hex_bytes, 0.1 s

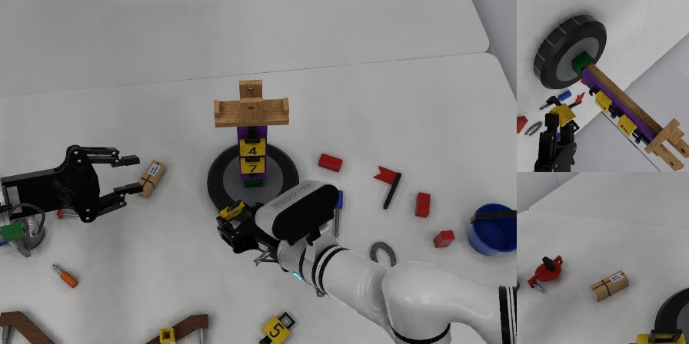R -33 686 282, -58 59 56, 77 19 61, 35. L -160 539 278, 88 30 37, -6 -70 71, 29. Camera 799, 0 89 46, 100 0 0

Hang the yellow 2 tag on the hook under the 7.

7F98247F37E27F0814A048008008008008008008E5
